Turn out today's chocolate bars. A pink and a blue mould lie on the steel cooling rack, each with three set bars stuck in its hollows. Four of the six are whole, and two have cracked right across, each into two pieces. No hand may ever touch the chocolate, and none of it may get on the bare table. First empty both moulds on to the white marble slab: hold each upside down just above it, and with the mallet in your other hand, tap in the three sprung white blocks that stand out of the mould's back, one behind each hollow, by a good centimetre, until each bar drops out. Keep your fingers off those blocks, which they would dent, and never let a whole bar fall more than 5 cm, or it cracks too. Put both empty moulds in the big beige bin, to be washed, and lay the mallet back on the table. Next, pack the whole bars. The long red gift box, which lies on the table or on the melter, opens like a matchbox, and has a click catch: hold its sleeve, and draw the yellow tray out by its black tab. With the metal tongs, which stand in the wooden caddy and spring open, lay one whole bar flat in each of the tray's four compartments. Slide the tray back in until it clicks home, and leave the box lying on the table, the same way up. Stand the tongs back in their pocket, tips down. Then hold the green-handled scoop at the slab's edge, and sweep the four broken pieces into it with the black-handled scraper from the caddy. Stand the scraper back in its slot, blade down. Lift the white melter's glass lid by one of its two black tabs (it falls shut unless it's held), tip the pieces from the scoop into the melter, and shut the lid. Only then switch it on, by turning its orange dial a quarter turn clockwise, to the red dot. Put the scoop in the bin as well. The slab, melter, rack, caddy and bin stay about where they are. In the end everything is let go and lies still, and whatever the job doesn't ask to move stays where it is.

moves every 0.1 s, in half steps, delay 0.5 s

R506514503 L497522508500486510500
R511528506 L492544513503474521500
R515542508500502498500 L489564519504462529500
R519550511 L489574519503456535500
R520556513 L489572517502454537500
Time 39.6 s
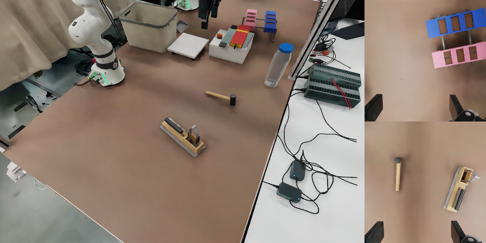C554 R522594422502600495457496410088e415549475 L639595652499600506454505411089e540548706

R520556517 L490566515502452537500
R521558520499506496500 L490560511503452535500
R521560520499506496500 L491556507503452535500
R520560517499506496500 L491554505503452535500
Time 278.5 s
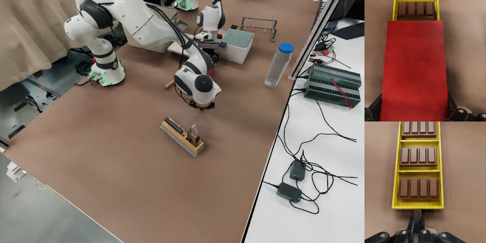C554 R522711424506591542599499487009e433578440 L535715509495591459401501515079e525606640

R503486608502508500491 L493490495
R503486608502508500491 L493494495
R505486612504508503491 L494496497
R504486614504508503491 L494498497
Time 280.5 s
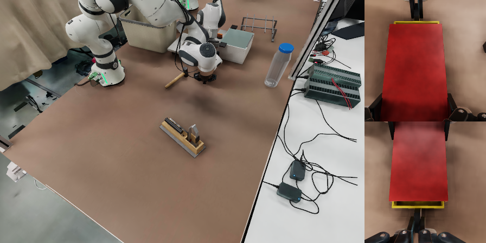C554 R529711474505591542599500488009e439571455 L535713509494591459401500515079e525605641

R497494534502508502491 L501512496
R497494534504508503491 L501514494
R497494530502508502491 L501512494
R496494528504508503491 L501512494
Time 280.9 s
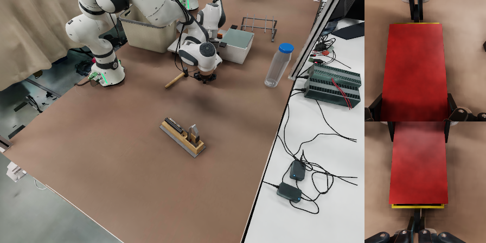C554 R529711475506591542599499488009e439571455 L535713509494591459401500515079e525605641

R496494526504508503491 L501512496
R496494524504508503491 L501510496
R496494524502506502491 L501510496
R494494523 L501508496
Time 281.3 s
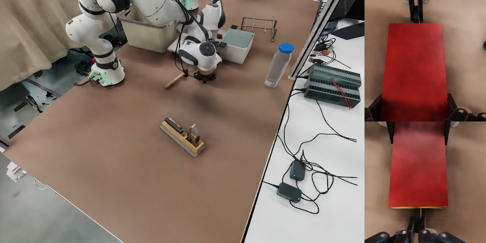C554 R530711476506591542599499487009e439571455 L535714509494591459401500515079e525606641

R495494521 L501506494
R495496521 L499502494
R495496519 L499498492
R495496519 L499498492
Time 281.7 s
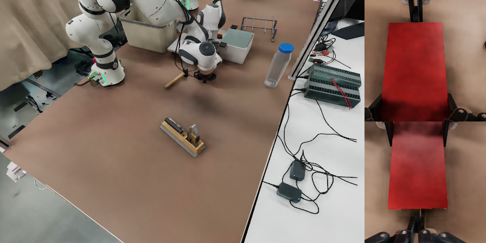C554 R530711477506591542599500486009e439571456 L535714509494591459401500515079e525606641

R495496519 L499498492
R495496519 L499498492
R495498519 L499498492
R495498519 L499498492
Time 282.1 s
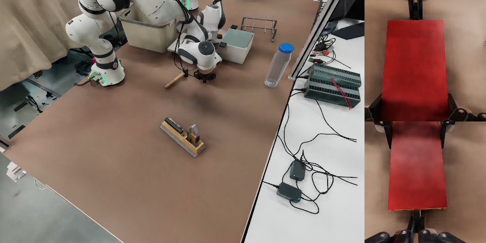C554 R530711477507591541599499483009e439570456 L535715510494591460401500515079e525607640

R495498519 L499498492
R495498519 L499498492
R495498519 L499498492
R494496513 L501498496
R493496505 L500498498
R493496505504498501517 L500498498498502498514
R493496505504498501517 L500498498498502498510
R493496505504498501517 L500498498498502498511
R495498495500496500508 L500498500498500498505
R496498485 L501500504
R499498484 L501502504
R499498484 L501502506
R499498484 L499502506
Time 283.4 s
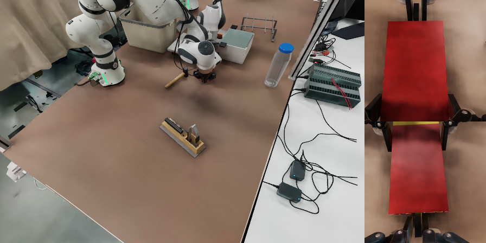C554 R529711479507590542598500483022e439570456 L535715509494591459401500515087e525607640

R498498488 L499500506
R497500491 L501500506
R496500497 L501498506
R498482500 L502488510
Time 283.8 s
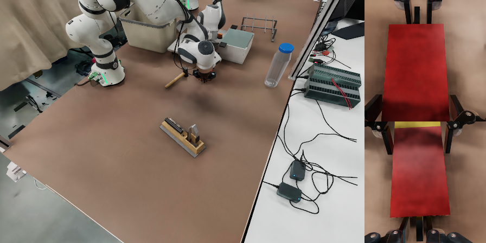C554 R529711479507590543599500483026e439570456 L535715509494591459401500515089e525607640

R500462500 L502478512
R499442494499510504500 L502458512
R498428490499522506500 L502440510
R491434480499534508524 L500418514
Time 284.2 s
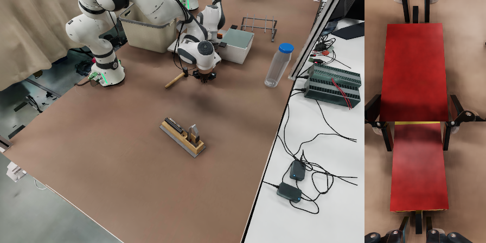C554 R529710478507590542599500483026e438569456 L534715509494591458401501516089e525607640

R483446477498542510524 L499404522504496501500
R477462478498542510521 L498406528506494501500
R472472471500542510512 L491410547508492503500
R471476465500544510500 L484416564510488504500
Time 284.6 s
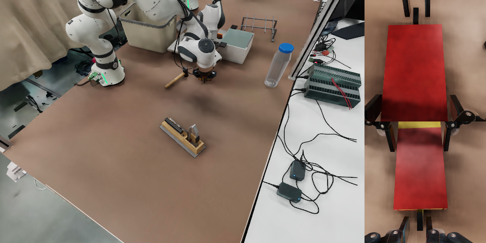C554 R529706476507591542599500484026e437567458 L534713509494590458401501516089e525605641

R474478459498544510500 L480420576512488502500
R473480455498544510500 L476424587512486502500
R473480453498544510500 L473428597510486502500
R475480454499544508500 L472434601510484502500
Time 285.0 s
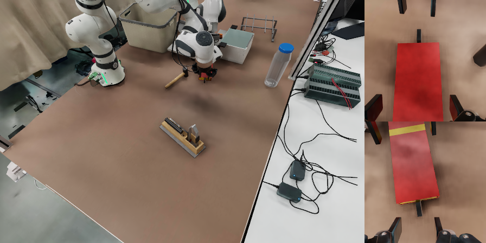C554 R528698472510592539595503468048e432562460 L534701508495589455401502515089e524597643

R473480451499544508500 L473438607508484501461
R473480451499544508500 L475438607506484501461
R474482449497544508500 L475442607504484501464
R472482449497544508500 L475444607504484503474
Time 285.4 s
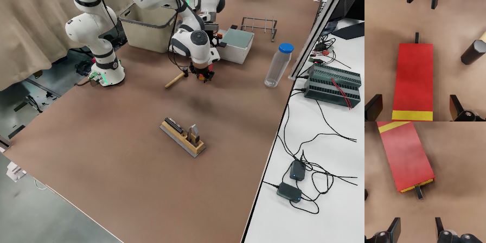C554 R524695465512593536587507452050e428558462 L531689514496590456401501511089e522585649

R472482447497544508500 L475444607504484503484
R474482447499544508500 L475446607504484503493
R474484445499544508500 L475446607502482500500
R472484445499544508500 L473446607502482500500
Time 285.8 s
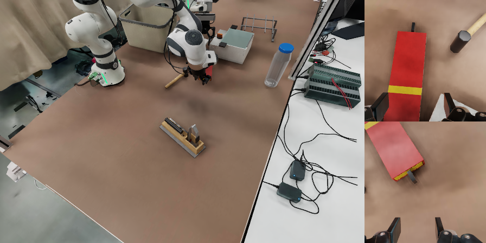C554 R520693456514594532577510437050e424556464 L527681526498591459400500505071e518572657

R472486445499544508500 L473448605502482502500
R470484445498544510500 L473448605502482502500
R470484445498544510500 L476448603502482502500
R470484445496542510500 L476448602502482502500
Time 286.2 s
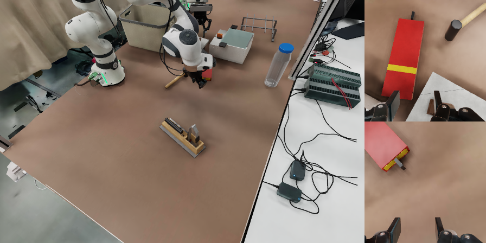C554 R516690447516595528563512423050e421553465 L523675539500592460400500499050e515561667

R469486442496540510500 L474448601502482502500
R467486442496540512500 L474450603501480504500
R467486442496540512500 L474452603501480504500
R467486440496540512500 L475454605504480503500
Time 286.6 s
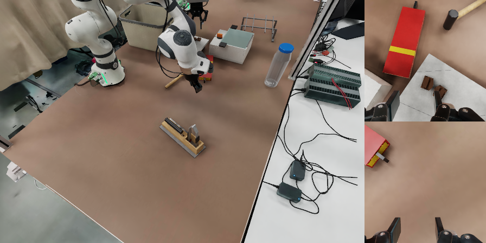C554 R512688437517596524547513412050e418552466 L519668552504592461400500492050e513553679

R469486440498540512500 L475454607506480503500
R471486441498540510500 L475454607506478503500
R475486439498542510500 L473456607506478503500
R477486438496542510500 L473458607504476503500
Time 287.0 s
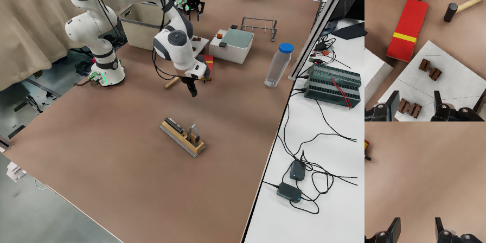C554 R508685428518597519529513405050e416551466 L515662565506592461401500484050e513547692

R479486438496540512500 L473460605504476501500
R481488438498540512500 L473466605504476501500
R483488439498540510500 L475468605504474501500
R483490439498540510500 L478472604504474499500
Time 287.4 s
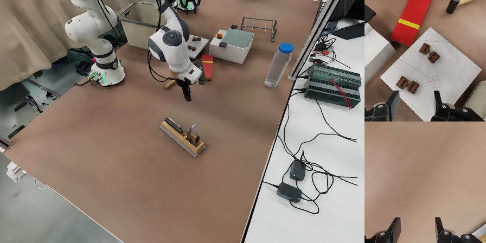C554 R502683419516598515511513401050e414550466 L510658578508592463403499476050e515544705

R483494439496540510500 L476476602502472498500
R485496439496540512500 L474482599502472498500
R487498441498540510500 L475486597502472498500
R489502442498540510500 L473492595502472498500
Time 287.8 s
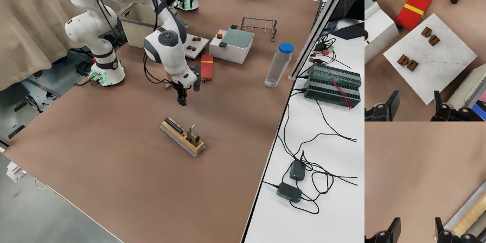C554 R498681410514598510492512401050e412550466 L504654592510593465406498467050e516542719

R491506442498540510500 L471498595502472498500
R493510442498540512500 L465504592502472500500
R495516444498540512500 L459512591504470503500
R498520447496540512500 L456518588504470503500
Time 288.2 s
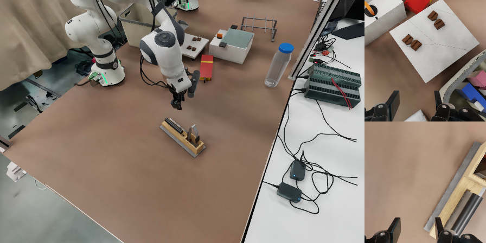C554 R493679401511599506473509404050e412550465 L498653606513594468410498457050e516543732

R500524449496540512500 L454522586504472503500
R503534458496540512500 L453528582504472503500
R507542467498538512500 L451534577504472503500
R511546471498536510500 L452538573504472503500
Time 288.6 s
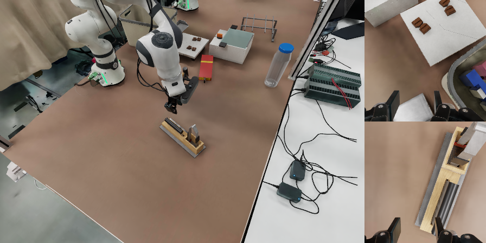C554 R489677393508600504456507411050e412550464 L493655619518594471415499447050e515545742

R513540480499526508500 L451544569504472503500
R517530484497516506500 L451550565504472503500
R518522489497510504500 L452554561504474503500
R518516491497506504500 L451564555504474503500
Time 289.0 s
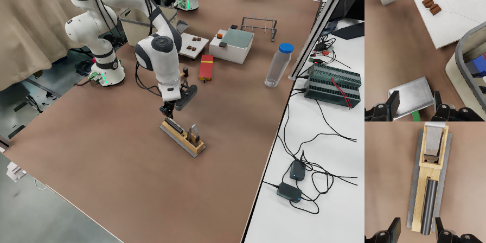C554 R486678387504600501440504420050e413552461 L487661631521594474422500437050e515547747

R518514491497506504500 L450572547503474505500
R518514491497504504500 L449572541503476507500
R515514494 L457556528505482507500
R511512496 L468552513505484507500
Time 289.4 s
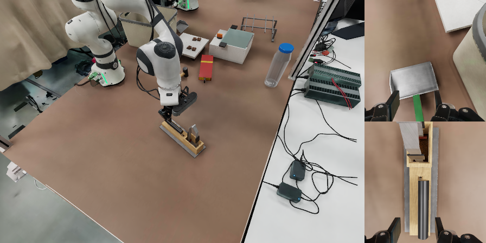C554 R485682385502600501431502428050e415553459 L481669641523595477430500429050e513548749

R505508497 L475546504503484507500
R501502496 L480544499501484504500
L482538497501486504500
R498496500 L483532495501490504500
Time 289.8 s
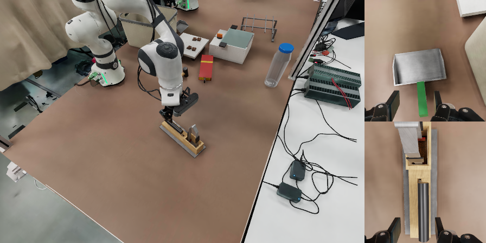C554 R486682385501600500430501429050e416554459 L477677648526594480437501423050e510547745

R497496504 L483526493502492502500
R497498504 L483522491500492502500
R497498504 L481520491500494502500
R497498504 L479518491500494502500
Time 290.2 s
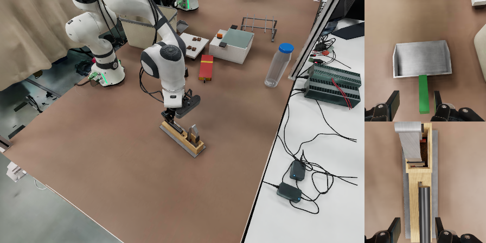C554 R488684384500600500429500429050e418555458 L475686651526595483442501418050e506545738

R497498504 L479516491500494502500
R497498504 L480508489499494504500
R497498504 L480502487
R497498504 L480498485
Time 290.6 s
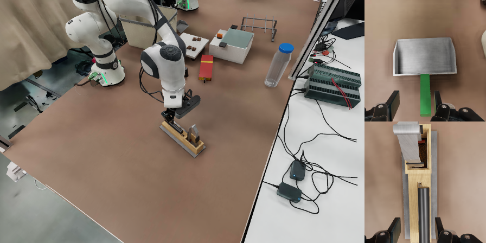C554 R488684384500600500429500429050e418555457 L475690651526595485445502416050e504544733

R497498504 L480496485
R497498504 L480496485
R497498504 L484496487
R497498504 L489498492
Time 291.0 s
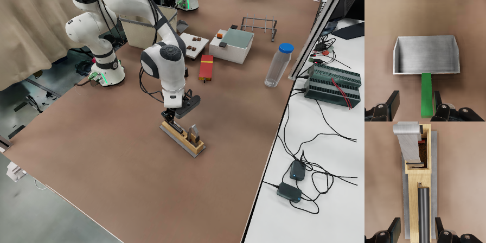C554 R488684384500600500429500429050e418555457 L475693652526596486446502416050e502544730

R497498504 L494500497
R497500504
hold
hold
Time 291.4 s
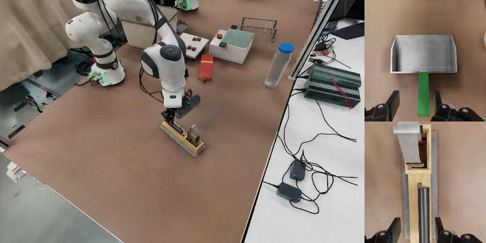C554 R488684384500600500429500429050e418555458 L474693651525596486447501415050e502544729

hold
hold
hold
hold
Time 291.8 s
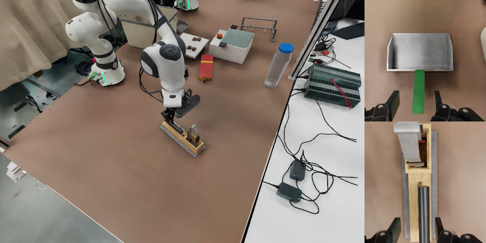C554 R487684384500600500429500429050e418555458 L473693650524596486448501415050e502544727

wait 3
R499520496 L507520493
R496542489 L514542488
R494560487 L514560486
R497572481 L510572489504496503500
R501574480 L501574496507496507500
R505572483 L491570495507496509500
R507560483 L485560496507496509500
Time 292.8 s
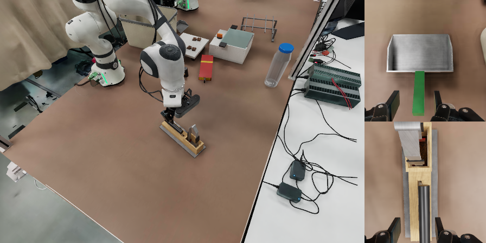C554 R487684385500600500429500429050e418555458 L474693649526595485447501415050e501544726

R508548485 L483552495507496509500
R510536485 L482540497507496507500
R510528485 L488530496505496505500
R510524485 L497520495
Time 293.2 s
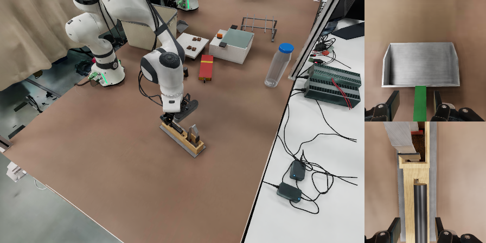C554 R485692384499600501430500429050e420557455 L479701647529594483447501415050e500544713

R510522485 L501514494
R510520485 L503508494
R510518487 L505506495
R510516487499500496460 L505504495500498498460
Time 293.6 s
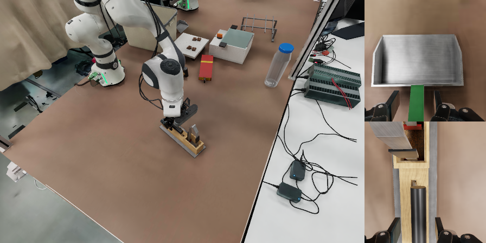C554 R485697384498600501430499429050e422559453 L478708647525595484447500415050e505546698

R510516487499500496460 L507504497500498498460
R510514489499502496460 L505504497500498498460
R507510491501502496463 L500504500502500498463
R509506495500502498473 L498502500500500500473
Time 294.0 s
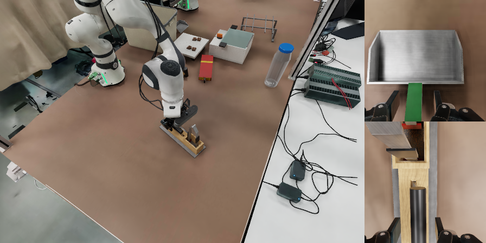C554 R485698384498600501430499429050e423560453 L477709647524596485448500415050e507547694

R507502495500502498478 L496500501500500500481
R507502495500502498478 L498500502500500500482
R507502495500502498478 L498500502500500500482
R507502495
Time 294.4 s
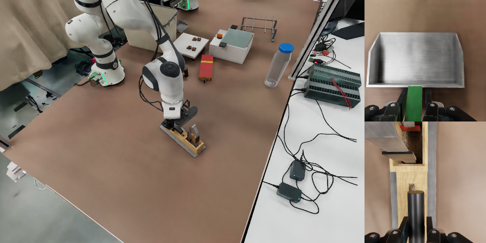C554 R485700383499600500430499429024e423561452 L478710646525596486449501414024e507547693

R507502495
R507502495
R507502495
R507484495 L500480500502502502490
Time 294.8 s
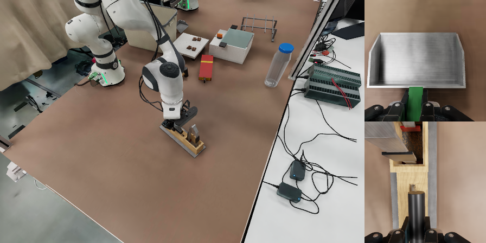C554 R485700383500600500430500429022e423561452 L478710646526596486449501414019e507547693

R507464495 L502460500
R507432495 L527440484505514507490
R507400495 L554424466502524510490
R508384515500500498490 L586430445498530510490
R506382539502498500490 L604440433496532512490e495484596
R503396559502496500490 L604452431496530512490
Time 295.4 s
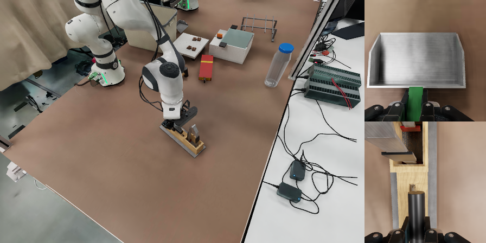C554 R485700383500600500430500429022e423561452 L477710646525596487449502414019e507547694

R499424587504496503490 L594466440498528510490
R495448607503496505490 L583474446500528510490
R491462620503498505490 L577478449500530512490
R487470597 L553480460498522510490
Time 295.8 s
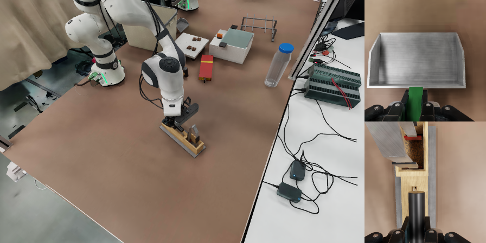C554 R487692382501600499430500429022e421558454 L481703643520598493443505418019e504544704

R485472595501502506490 L551482459498524510490
R485472595499502504490 L553484460498530510490
R486472605 L561484457498534510490
R485474585 L550486463499526508490
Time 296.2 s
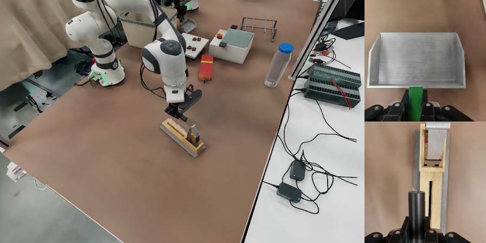C554 R491682390503600500433502426022e417553460 L496700635515599493432505426019e507543707

R486474587497500504490 L547488469499526508490
R488474589 L545490473499530508490
R488476599 L551488474499534508490
R488478579 L542488478497526506490
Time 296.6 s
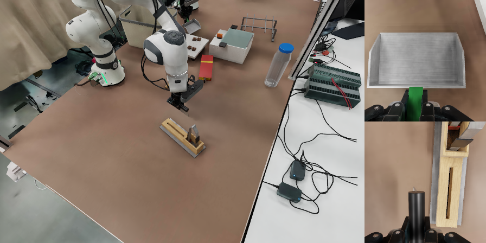C554 R492681403502600501434502425022e414550466 L505698631510599494424503435019e510543707

R487478581495500503490 L544488479497528506490
R489478583 L546488479499530506490
R491480594494500501490 L552488478499534508490
R488482575494502501490 L543488482499526506490
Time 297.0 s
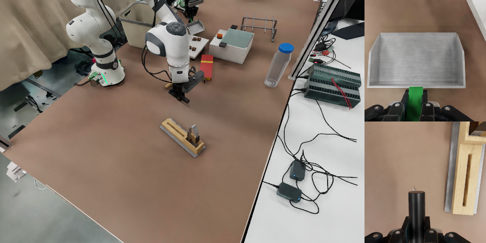C554 R494680415502600502436503423022e411548470 L512697628505600494416501446019e512544705

R488480577494500501490 L541490482497528506490
R490480579 L539490484495530507490
R492480590494500501490 L543490482495534507490
R491482571 L535490485495526505490
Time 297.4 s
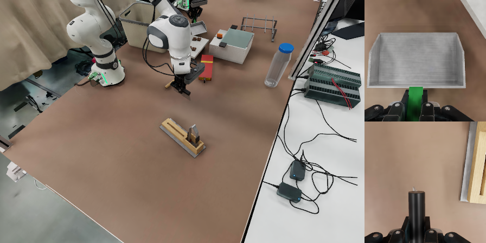C554 R495679427501600503437503422022e409547474 L519697626502600494409499459019e514544704

R490482575 L533490485493526507490
R490482577494502499490 L531490485491528507490
R492482590496500499490 L533490485487532508490
R491482571 L526490488489524506490
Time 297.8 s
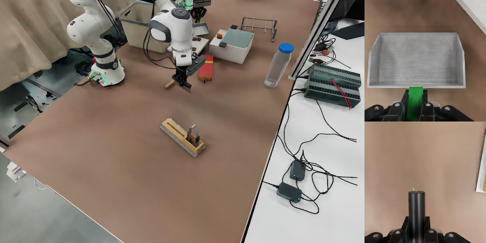C554 R496678438501600503439502421022e407545478 L525697624499600494404497472019e516544702

R492482576 L526492486487524506490
R494482580496504499490 L525494484483526507490
R494482592496502499490 L527494482481530507490
R492482574 L525494486483524505490
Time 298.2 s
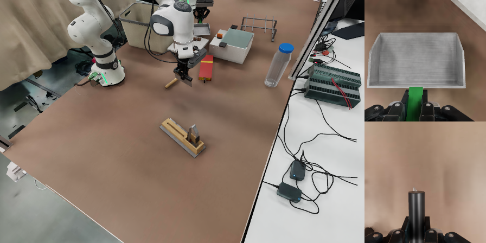C554 R498677450500600502440502420022e405545481 L529697623495600492401494485019e517544701

R492482578 L526494486483524503490
R492482580498504498490 L529494484481526505490
R492482590498502498490 L531494483479528507490
R491484571 L526494486483522505490
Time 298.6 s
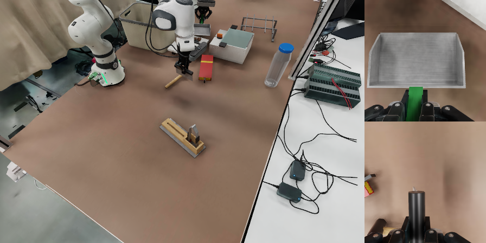C554 R499677461500600502442501418022e404544484 L532697622489599488401489498019e518545700

R492484576 L526494486483522505490
R492484578498504500490 L527494484481524507490
R494484590 L531494485479526507490
R493484572 L528494486481520505490
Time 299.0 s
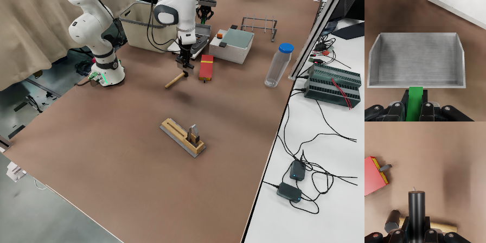C554 R501676472500600501444501417022e403544487 L535698621485597483402487512019e518545698

R496482574498502500490 L529496484477518504490
R500482577 L527498480473518504490
R504482590 L528502478469520505490
R503482571498504500490 L527500482475514502490
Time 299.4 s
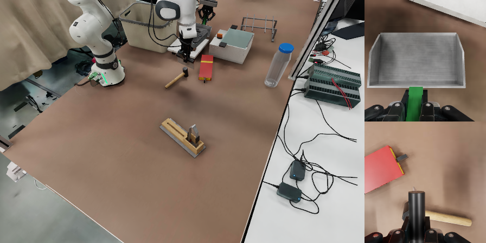C554 R502676484500600501446501416022e403544489 L537698619480595478404485525019e519546696

R504486576498502500490 L528502478473512502490
R506490578 L528504474467510501490
R508492588500502502490 L527508470464510500490
R505494570 L526506478470506499490
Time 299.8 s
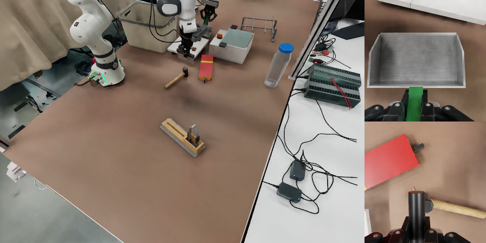C554 R502676495500600501447501415022e403544490 L540699618475593472408486535019e521547694

R507496572498502502490 L526508476472504498490
R509500574 L525510471472504498490
R510500580496502501490 L523512469470504497490
R510500568 L522510475474502498490
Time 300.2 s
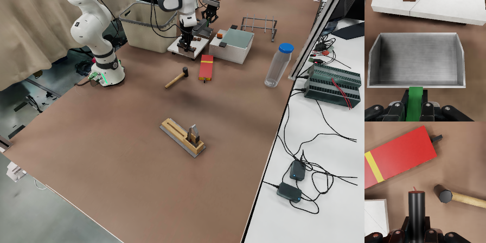C554 R503674507501600501448502414022e403544492 L541701615472588463410490543019e523548690

R509506556496500501490 L523504483482500497490
R510510542 L522498489488498498490
R509514534 L519490493490498498490
R508514530 L517488495490498498490
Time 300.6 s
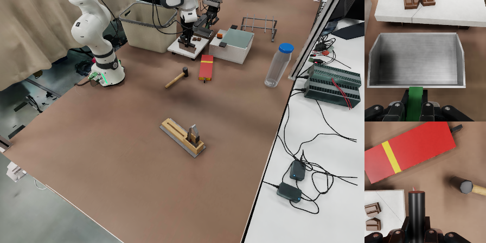C554 R504675518501600503449503414022e406545493 L542704612470583453412495547019e525550686

R508512526494502499490 L517488497492496499490
R507508521 L517488497492496497490
R507506519 L514490498494496497490
R505504519 L508490499
